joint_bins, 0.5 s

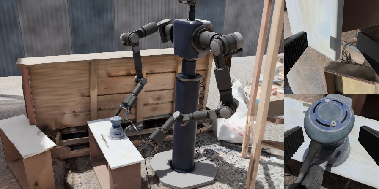R joints -16 108 90 81 1 -52 -8, 512 -77 516, 67 25 -70, 36 -93 2, 73. L joints -76 -81 145 -82 59 54 1, 446 239 391, 73 4 -68, -68 -3 -73, 68. Camera 966 1602 1333, -33 -88 -34, -94 35 0

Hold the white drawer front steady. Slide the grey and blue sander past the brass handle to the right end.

103 110 152 92 123 141 97 255 123 123 125 149 135 117 114 213
